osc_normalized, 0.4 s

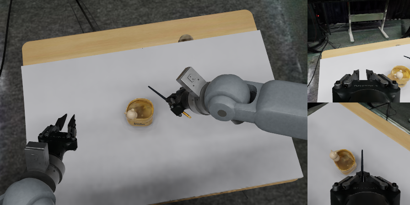R 448 -38 119, 37 33 -87, 67 -74 0, 5. L 421 228 189, 77 -22 -60, -26 -96 2, 19. Camera 97 63 1137, 32 -6 -94, -17 -99 0

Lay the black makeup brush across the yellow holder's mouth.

[-0.042, 0.138, -0.003, 0.001, -0.002, -0.001, 1.00, 0.000, 0.000, 0.000, 0.000, 0.000, 0.000, 0.61]
